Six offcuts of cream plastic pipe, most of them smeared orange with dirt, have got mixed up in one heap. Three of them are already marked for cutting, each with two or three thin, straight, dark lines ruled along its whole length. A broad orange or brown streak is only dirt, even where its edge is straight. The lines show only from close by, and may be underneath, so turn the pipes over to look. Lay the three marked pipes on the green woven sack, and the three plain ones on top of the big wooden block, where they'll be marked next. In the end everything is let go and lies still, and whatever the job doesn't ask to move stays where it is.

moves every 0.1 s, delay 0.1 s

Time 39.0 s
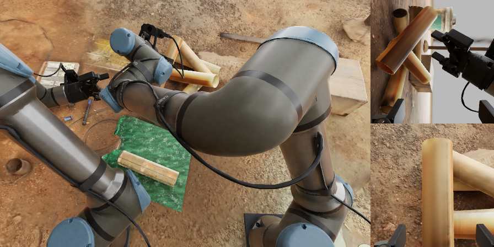C566 R473665401527580554590500456083 L428661368595500532500400500087

R503508506
R506517512
R509526518
R509529519
R509528519
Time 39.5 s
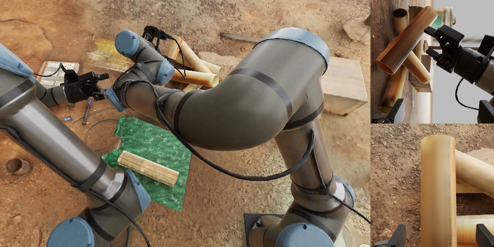C566 R475671406527580554590500456083 L428661368595500532500400500087

R509526517
R507520514
R506517511
R503510507
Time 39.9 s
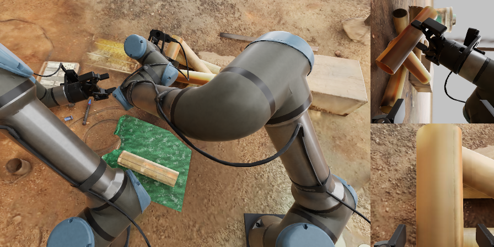C566 R478680411527580554590500456083 L428661368595500532500400500087

R503507504
R501502502500500500460
R501500501500500500460
R500499500500500500460
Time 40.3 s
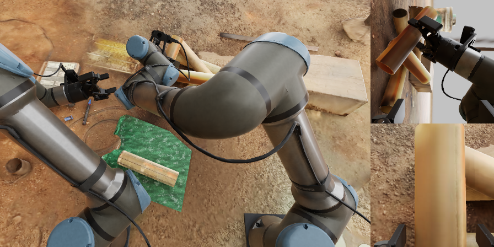C566 R478682413527580554590500456068 L428661368595500532500400500087

R500500500500500500460
R500500500500500500460
R500500500500500500460
R500500500500500500460
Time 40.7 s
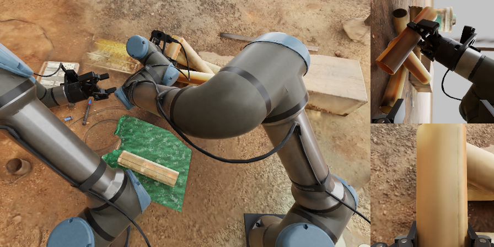C566 R478682413527580554590500456054 L428661368595500532500400500087

R500500500500500500460
hold
hold
hold
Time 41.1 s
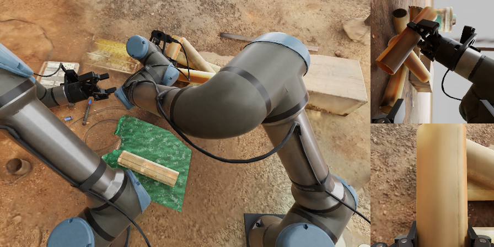C566 R478682413527580554590500456054 L428661368595500532500400500087

hold
hold
hold
R500489498
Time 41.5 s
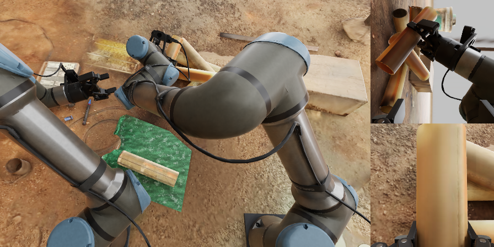C566 R478682413527580554590500456054 L428661368595500532500400500087

R500478496499499500490
R498468483498493500490
R495467472497487500490
R492473451495478500490
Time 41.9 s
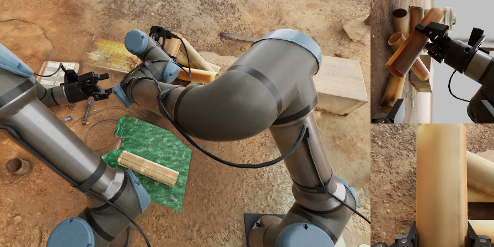C566 R478675409524580554592499460054 L428661368595500532500400500087

R490478439493473499490
R488488424491467499490
R487493421491466499490
R487501418491465500490
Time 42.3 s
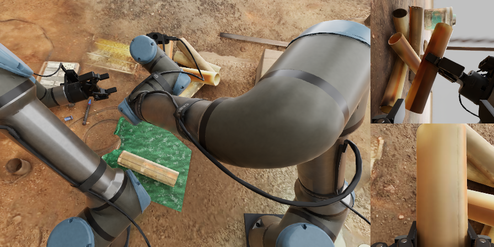C566 R475668387506585552600496495054 L428661368595500532500400500087

R488505418491465500490
R488507418491464500490
R488508417491464499490
R488510418491464499490
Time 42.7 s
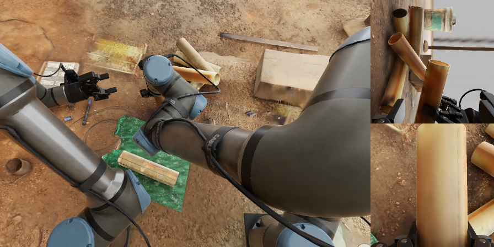C566 R470670353484591537590498545054 L428661368595500532500400500087

R488513418491465500490
R488518420491465500490
R489522421491465500490
R490528432493469499490
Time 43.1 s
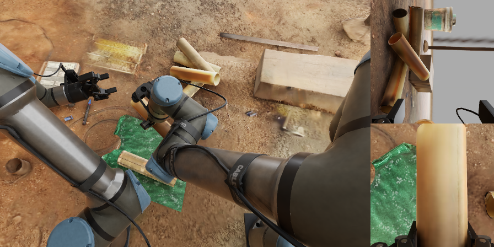C566 R466675327473594519566504575054 L428661368595500532500400500087

R492532441494473500490
R495534461496482500490
R497534473496488500490
R499526489498496500490
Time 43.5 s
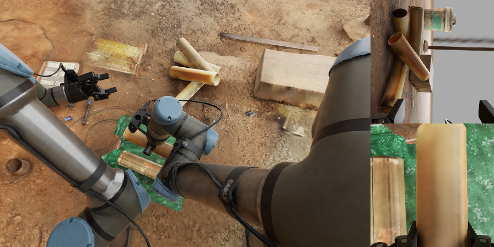C566 R464687307470595503540510591054 L428661368595500532500400500087

R499521495
R501511500
R501507500
R501503500500500499520
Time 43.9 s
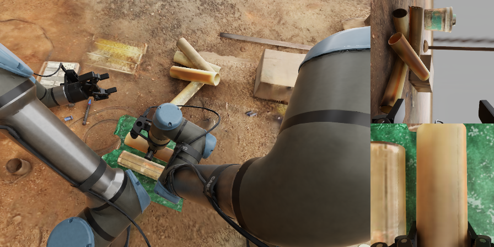C566 R463693305470595501537511592054 L428661368595500532500400500087

R500503500500500499520
R500502500500500500520
R500501499500500500516
hold
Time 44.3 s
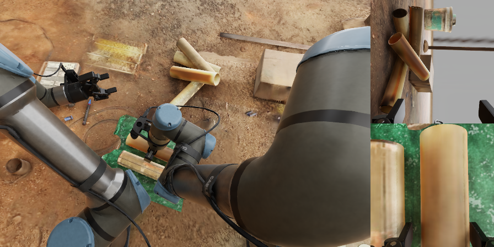C566 R463694306470595501537511592071 L428661368595500532500400500087

hold
hold
hold
R502488501
R504476502
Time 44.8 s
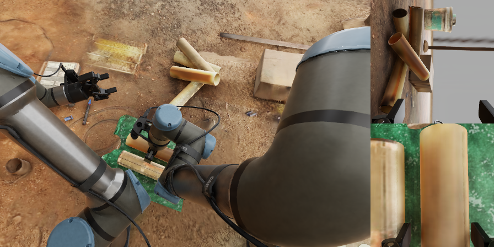C566 R464693305470596501537511592073 L428661368595500532500400500087

R511462510501500499500
R516458517501501497500
R526456531501502494500
R531458540501503493500
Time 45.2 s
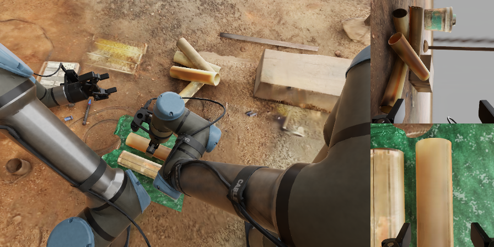C566 R468681309473596502538509592073 L428661368595500532500400500087

R537465551502503492500
R540471555502503491500
R543480560502503490500
R544484561502503490500
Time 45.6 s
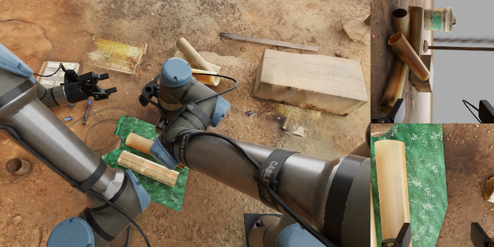C566 R481669328483599504543503590073 L428661368595500532500400500087

R545491562502503490500
R545492562502504490500
R545492562502504490509
R545490562502504490509
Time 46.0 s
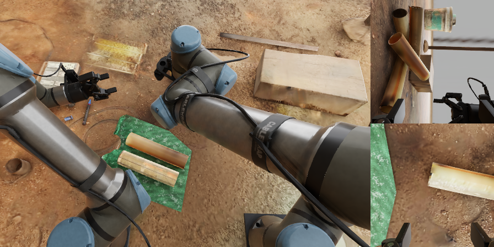C566 R497665350496600508546495588073 L428661368595500532500400500087

R544488560502503490509
R542486558501503490500
R535487548501502492500
R530488540501502493500
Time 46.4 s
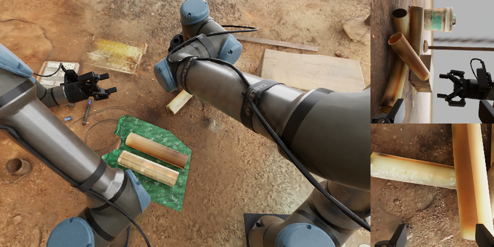C566 R513660372509599510549487586082 L428661368595500532500400500087

R517494521501501496500
R508497510
hold
hold
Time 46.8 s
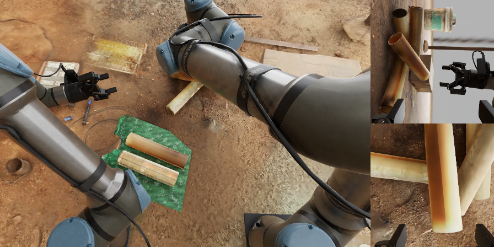C566 R519658380514598511550484585082 L428661368595500532500400500087

R505513502505496499500
R510525504510492497500
R514537506512490497500
R513538508511490497500
R511538509507493498500
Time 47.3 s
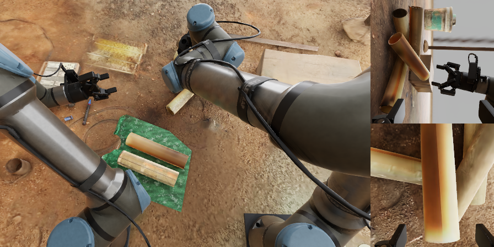C566 R522667382515596523541473587082 L428661368595500532500400500087

R509536508504496498500
R505528507
R504523505
R503514503
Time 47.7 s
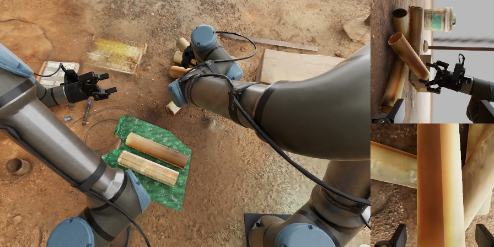C566 R525679385515595529536468587082 L428661368595500532500400500087

R502509502
R501502501499500500460
R501499500499500500460
R501498500500500500460
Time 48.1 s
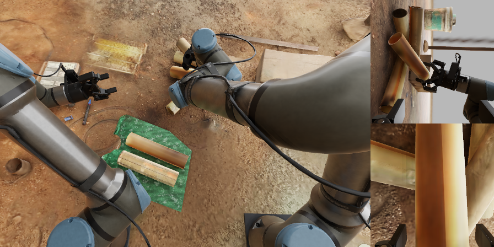C566 R525681385515595528536468588067 L428661368595500532500400500087

R501499500500500500460
R500499500500500500460
R500499500500500500460
R500488500500500500460
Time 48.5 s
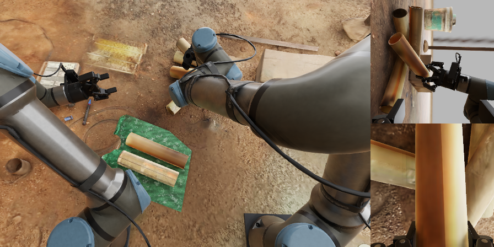C566 R525681385515595528536468588056 L428661368595500532500400500087

R500477500
R498464500499501502490
R497459500498502504490
R493457499494505509490
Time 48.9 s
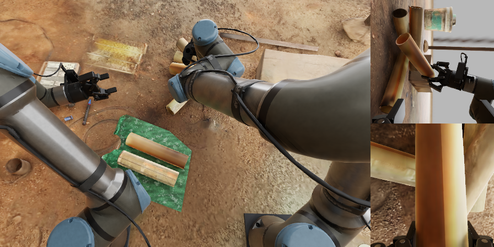C566 R525673385514595527537469588056 L428661368595500532500400500087

R491460498491507513490
R486464497486510520490
R484467496484512524490
R480471496482514526490
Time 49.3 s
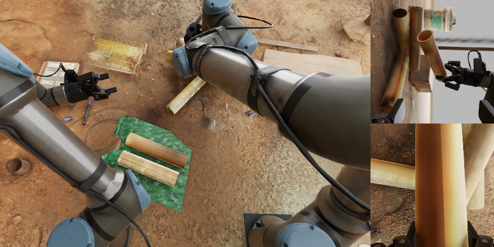C566 R520657384494599511552494585056 L428661368595500532500400500087

R478475495481514526490
R474479495481514526490
R472482494481514526490
R469485493481514526490
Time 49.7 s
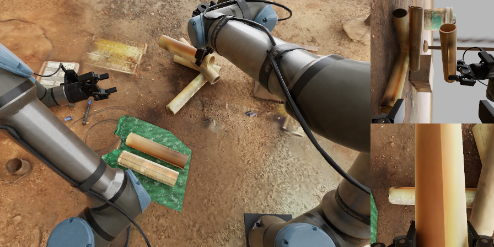C566 R511649382462592492562532572056 L428661368595500532500400500087

R467486494481514527490
R467485494481514527490
R468484495481514526490
R472483494481513525490
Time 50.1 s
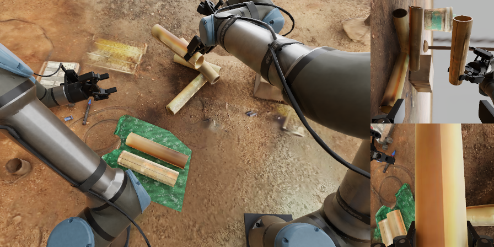C566 R501643380435574483557563553056 L428661368595500532500400500087

R473482495482512525490
R478483496485511521490
R482486497487509518490
R491493498493505509490
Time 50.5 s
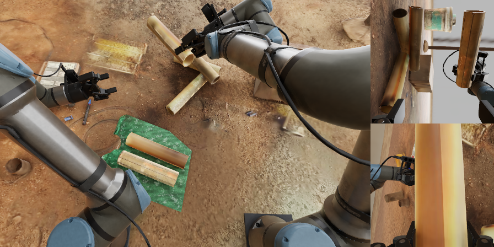C566 R491637378414547481541586529056 L428661368595500532500400500087

R497498499497502504490
hold
hold
hold
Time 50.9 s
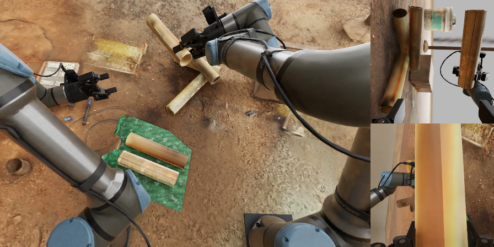C566 R490636378411542482537590524056 L428661368595500532500400500087

hold
R514505493503498498490
R528510487507495495490
R541518476513492491490
R543522470516491489490
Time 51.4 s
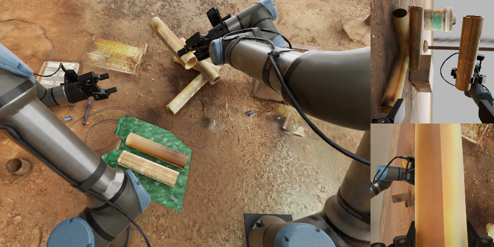C566 R498639374414547481540585533056 L428661368595500532500400500087

R532529459517490487490
R520532454517489487490
R500537445518489487490
R491539442519489487490
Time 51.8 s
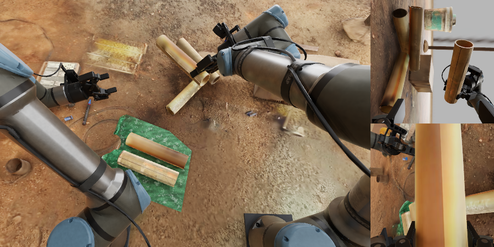C566 R506649360424563482546571553056 L428661368595500532500400500087

R482540439518489487490
R480539441518489487490
R472539447518489487490
R466539454518489487490
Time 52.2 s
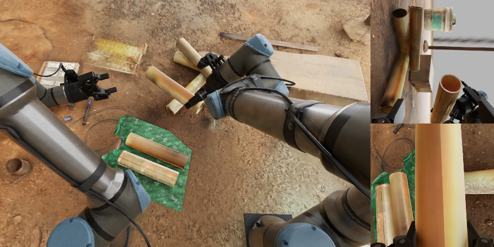C566 R500663338438577489547548574056 L428661368595500532500400500087

R455538465517489487490
R449538472517489488490
R451539481515491489490
R458541486513492491490
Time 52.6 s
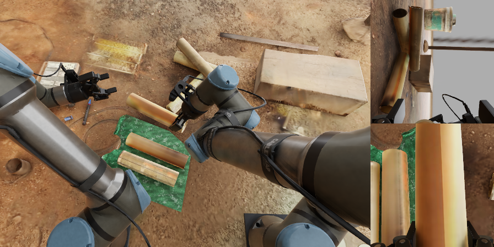C566 R484677326451587500541523588056 L428661368595500532500400500087

R473538492508496494490
R483535495505497496490
R495526498
R498519499
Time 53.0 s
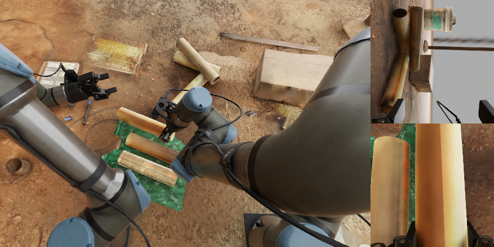C566 R474689323458590507537511592056 L428661368595500532500400500087

R500510500
R500507500
R500504500500500500520
R500503500500500500520
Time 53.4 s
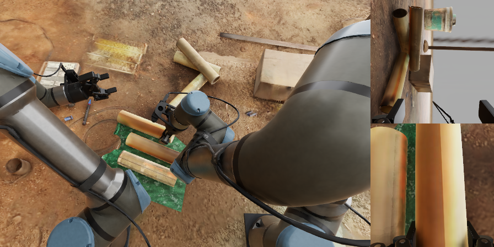C566 R474693323458591507537510592056 L428661368595500532500400500087

R500502500500500500520
R501502499499500500516
R501502499
hold
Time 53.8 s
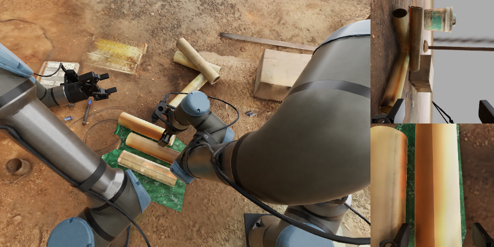C566 R474694322458591506537511592076 L428661368595500532500400500087

hold
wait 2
R503489501
R505477502
R511463511501502500500
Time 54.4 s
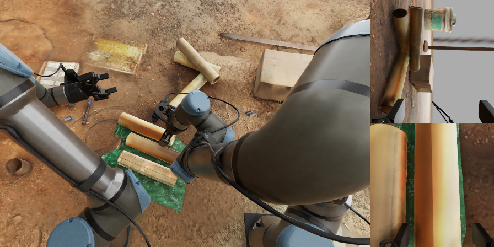C566 R475692322458591506537511592076 L428661368595500532500400500087

R515459520501504500500
R522459538502508500500
R525463549502510500500
R529472562503512499500
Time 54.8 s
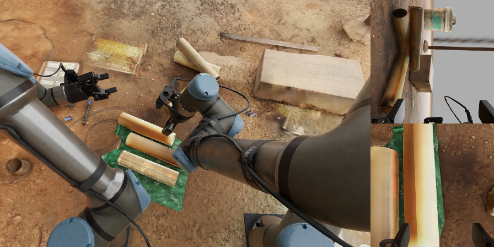C566 R481679331459591510543510590076 L428661368595500532500400500087

R531478566502512499500
R533488570502512499500
R533494570502512499500
R533500571503512499500
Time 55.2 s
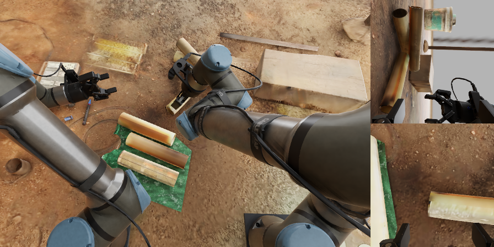C566 R492671355463591518556507583076 L428661368595500532500400500087

R533500572503513499500
R534500572502513499505
R534498572502513499505
R533496569502512499505
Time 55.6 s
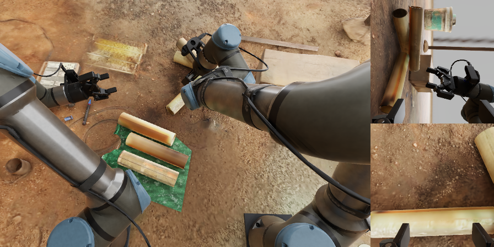C566 R504671382467591527569503573078 L428661368595500532500400500087

R532494566502512499500
R527493556501510499500
R523493547501509499500
R513496526501505499500
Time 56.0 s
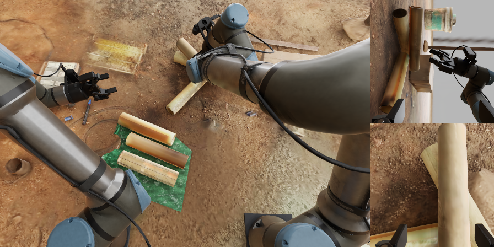C566 R516669406473590533579501562081 L428661368595500532500400500087

R506498511
hold
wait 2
R496509504500499501500
R493519507
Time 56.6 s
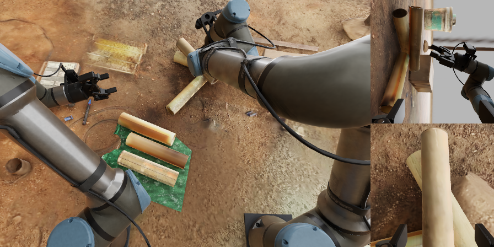C566 R517669409474590534580500560081 L428661368595500532500400500087

R491529511501498501500
R491531511
R490530512
R490528511
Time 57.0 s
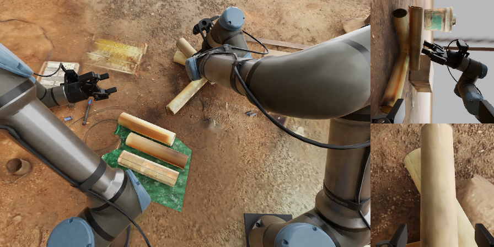C566 R514678412473590535579500561081 L428661368595500532500400500087

R493522509
R495518507
R497511505
R498508504
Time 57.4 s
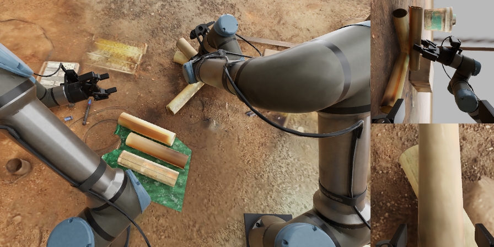C566 R512687416473590535579500562081 L428661368595500532500400500087

R499502502500500500460
R499499501500500500460
R500498500500500500460
R500498500500500500460
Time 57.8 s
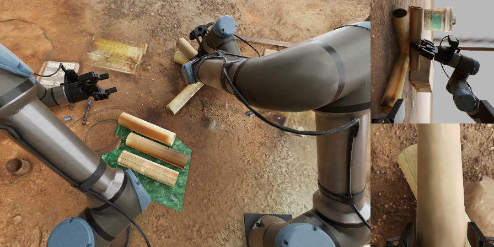C566 R511688416473590534579500562059 L428661368595500532500400500087

R500498500500500500460
R500498500500500500460
R500498500501500500460
R500498501501500500460
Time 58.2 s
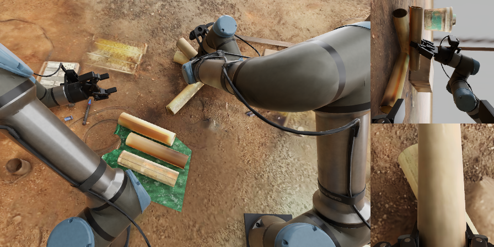C566 R511687416473590534579500562048 L428661368595500532500400500087

hold
hold
hold
hold
